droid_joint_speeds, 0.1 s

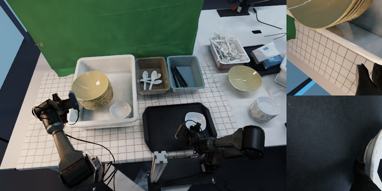R joints 63 73 -5 -73 43 73, 181 -253 35, 63 -16 -76, 62 -48 62, 27. L joints 33 67 -66 -11 64 108, 268 417 255, 50 12 -86, -81 -28 -51, 16. Camera -159 42 990, 54 -3 -84, -7 -100 -2

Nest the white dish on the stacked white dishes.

[-0.16, 0.18, 0.03, -0.32, -0.10, 0.24, 0.73, 0.00, 0.00, 0.00, 0.00, 0.00, 0.00, 0.84]
